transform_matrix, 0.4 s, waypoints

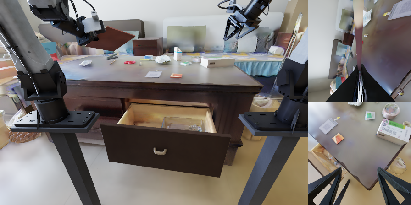R 366 -282 190, 45 33 -83, 58 -82 -1, 83. L 392 327 200, 89 -27 -36, -43 -26 -87, 5. Camera -315 8 225, 89 7 -46, 6 -100 -3
right matrix: 0.678 0.578 0.454 0.366 0.473 -0.816 0.332 -0.282 0.562 -0.010 -0.827 0.190; gripper: 0.083
left matrix: -0.137 -0.429 0.893 0.392 -0.929 -0.258 -0.266 0.327 0.345 -0.866 -0.363 0.200; gripper: 0.005

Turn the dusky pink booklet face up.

right matrix: 0.680 0.577 0.452 0.366 0.474 -0.816 0.330 -0.282 0.560 -0.010 -0.829 0.189
left matrix: -0.175 -0.304 0.937 0.419 -0.985 0.043 -0.170 0.328 0.011 -0.952 -0.307 0.179; gripper: 0.000
